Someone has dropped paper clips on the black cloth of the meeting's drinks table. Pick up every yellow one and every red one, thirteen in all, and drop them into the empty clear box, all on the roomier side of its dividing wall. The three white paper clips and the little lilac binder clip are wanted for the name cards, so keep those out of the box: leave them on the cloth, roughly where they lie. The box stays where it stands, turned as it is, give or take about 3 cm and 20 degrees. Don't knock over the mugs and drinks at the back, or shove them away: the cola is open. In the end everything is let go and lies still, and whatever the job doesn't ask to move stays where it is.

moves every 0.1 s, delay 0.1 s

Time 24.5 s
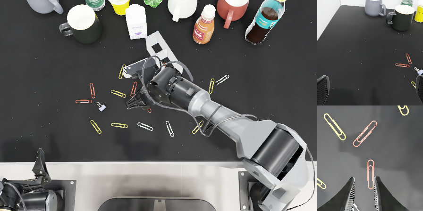C576 R491712308473595514588518545019 L421677265491551586599494513099

R503513495
R503514496
R503514496
R503512496
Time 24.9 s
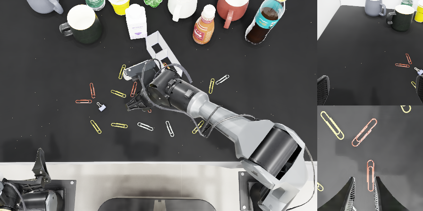C576 R491715308473595515588518544019 L421677265491551586599494513099

R503509496
R503506496
R503505496
R503505495
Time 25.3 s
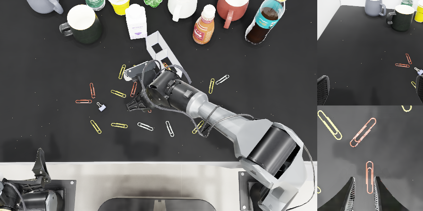C576 R491716308473595515588518544019 L421677265491551586599494513099

R502504496
R501502498
hold
hold
